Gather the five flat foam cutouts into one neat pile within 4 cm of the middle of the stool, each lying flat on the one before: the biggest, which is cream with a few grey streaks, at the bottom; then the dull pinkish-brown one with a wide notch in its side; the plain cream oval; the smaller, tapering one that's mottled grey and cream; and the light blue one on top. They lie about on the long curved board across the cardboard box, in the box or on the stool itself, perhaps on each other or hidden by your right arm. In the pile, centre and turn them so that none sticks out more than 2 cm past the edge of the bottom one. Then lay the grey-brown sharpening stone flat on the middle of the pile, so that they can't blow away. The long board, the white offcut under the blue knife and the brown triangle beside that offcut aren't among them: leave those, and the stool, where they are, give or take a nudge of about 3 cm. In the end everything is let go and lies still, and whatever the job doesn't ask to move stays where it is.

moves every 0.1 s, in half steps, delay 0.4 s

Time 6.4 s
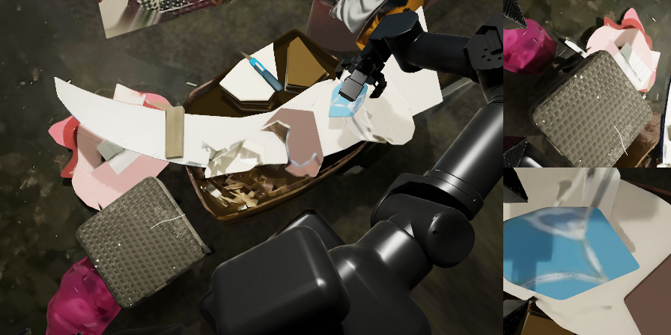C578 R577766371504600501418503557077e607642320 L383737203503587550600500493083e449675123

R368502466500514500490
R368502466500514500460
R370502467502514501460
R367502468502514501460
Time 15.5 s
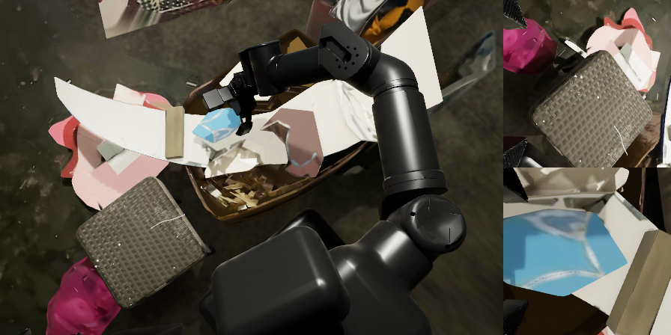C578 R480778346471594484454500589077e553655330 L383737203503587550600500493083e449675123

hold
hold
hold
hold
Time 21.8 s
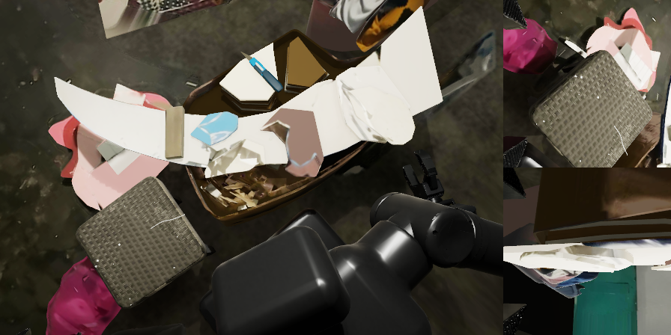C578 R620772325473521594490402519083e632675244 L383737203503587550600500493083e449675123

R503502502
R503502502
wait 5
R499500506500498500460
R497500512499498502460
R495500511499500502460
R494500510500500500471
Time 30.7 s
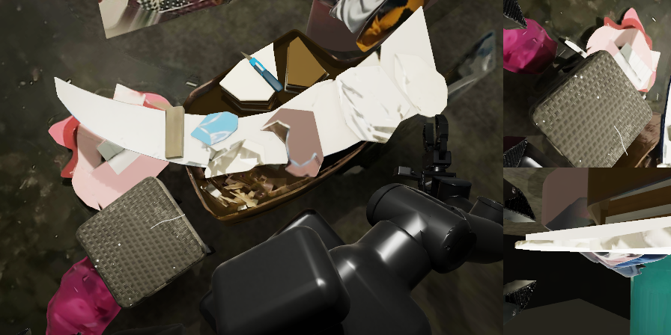C578 R644772351505502600496400502043e621692256 L383737203503587550600500493083e449675123

R394510428482470498500
R397508430484470500500
R412508448487476499500
R426506464488480500500
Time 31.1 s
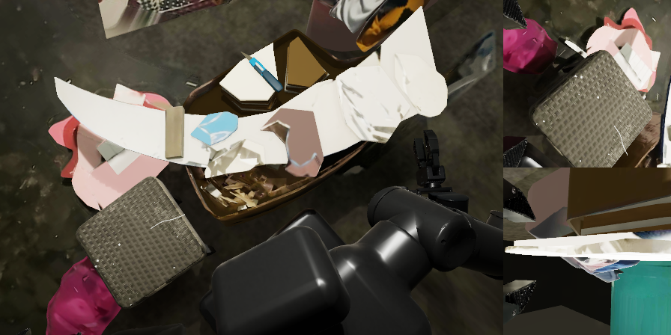C578 R632773337492509599493401508043e625687248 L383737203503587550600500493083e449675123

R451502500493488500500
R476500528
R492498525
R497498512
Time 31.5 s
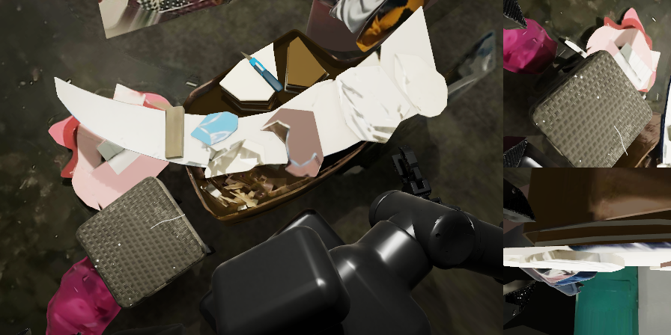C578 R613775326474519595490402517043e629680244 L383737203503587550600500493083e449675123

hold
hold
hold
hold
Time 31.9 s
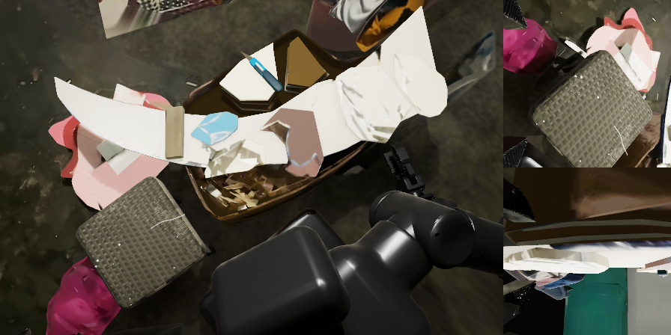C578 R608775328470521593489402519043e630679246 L383737203503587550600500493083e449675123

R499500506
R495500511
R494500510
R494498513
R496500514
R497498512
R497498512
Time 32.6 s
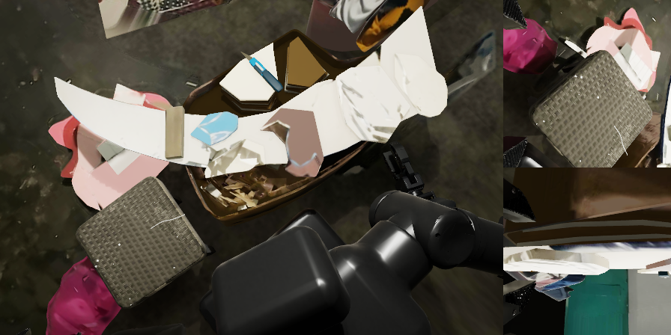C578 R607776329470522593489402519043e630679246 L383737203503587550600500493083e449675123

R496498514
R497498512
R494498513
R496498514
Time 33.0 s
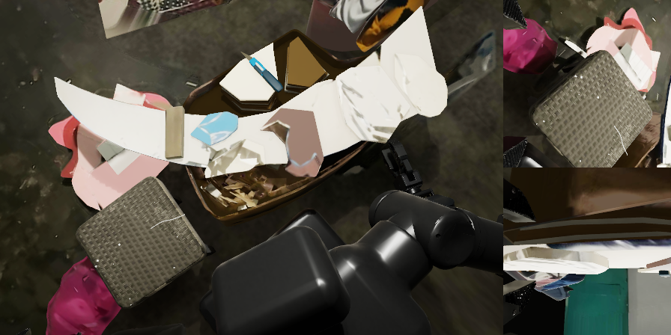C578 R606776331470522593489402519043e630679247 L383737203503587550600500493083e449675123

R497498512
R496498514
R493498515
R495498511
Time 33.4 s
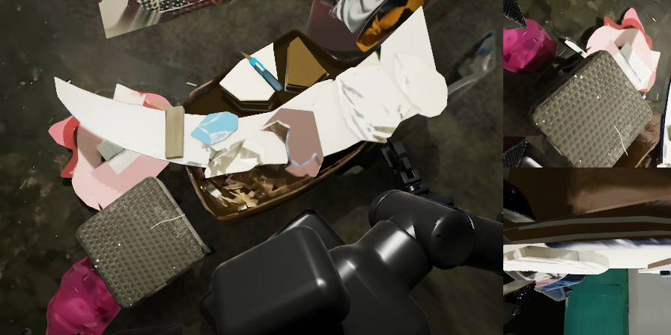C578 R606776333470522593489402519043e630680248 L383737203503587550600500493083e449675123

R499498506
hold
hold
hold
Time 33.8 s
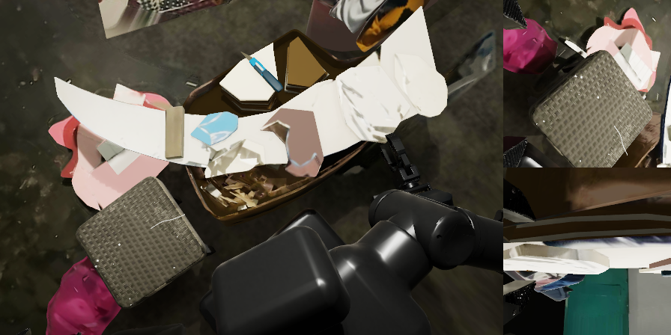C578 R605776336470522593489402519043e630680249 L383737203503587550600500493083e449675123

R499498502500500500460
R499498502500500500460
R500500500500500500466
R501502498500500500482
R501502498500502500482
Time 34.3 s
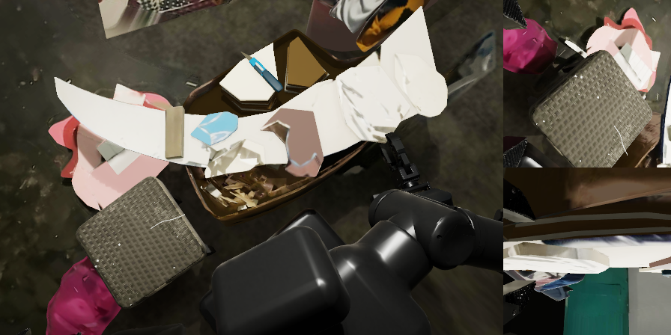C578 R605776336470521593489402519039e630680249 L383737203503587550600500493083e449675123

R501502498500502500482
hold
hold
hold
hold
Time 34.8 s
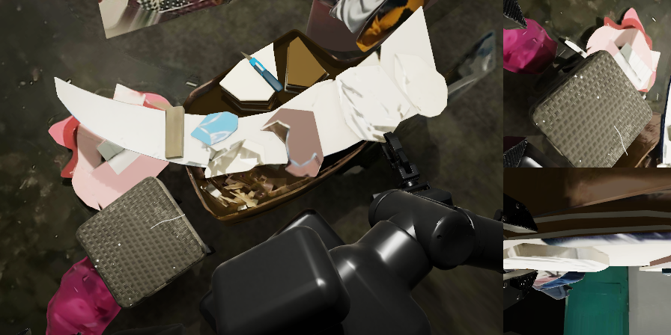C578 R605775336471521593490402518019e630681249 L383737203503587550600500493083e449675123

R502486497506500501490
R502472497511500505490
R500458496514500504490
R500450493514498504484
R473438483513496506485
R449428476511494505487
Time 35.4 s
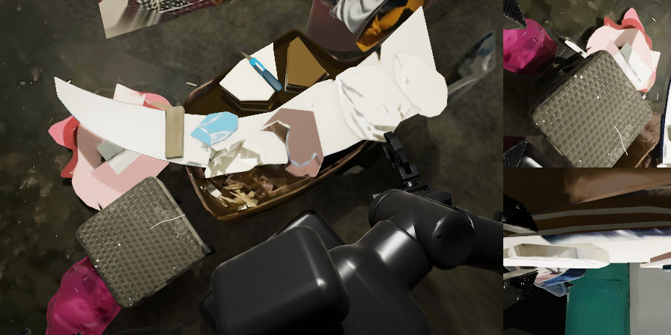C578 R605773336471517594491402515018e629680248 L383737203503587550600500493083e449675123

R409442465509484505487
R386464456503476502487
R374486449499470502490
R377492448498468503490
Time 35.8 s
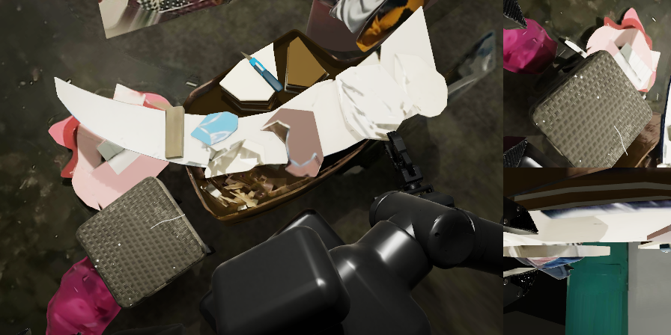C578 R602763334469509595493400507014e631677245 L383737203503587550600500493083e449675123

R377496448499466502490
R374494449501464503490
R375494451501462503490
R375494451499462502490
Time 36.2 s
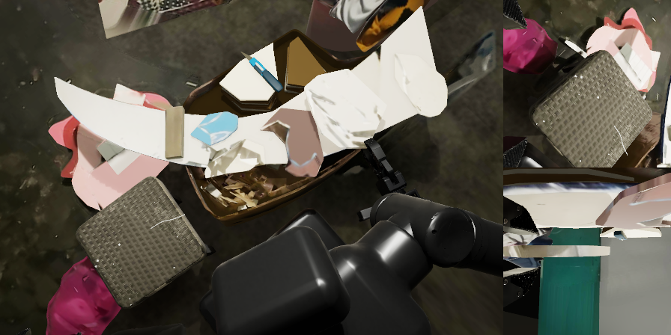C578 R581758325454507588493400504014e632674244 L383737203503587550600500493083e449675123

R376494450499460502490
R375494447498458503490
R374494449498458503490
R374492449498458503490
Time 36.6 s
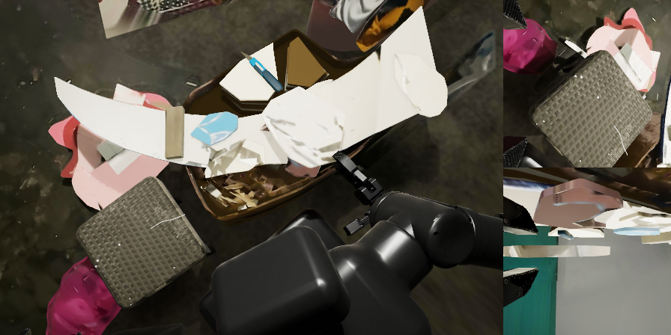C578 R556758315433508574492400503014e632676248 L383737203503587550600500493083e449675123

R374490449501456503490
R377490448501456503490
R376490450499456502490
R377490448499456502490
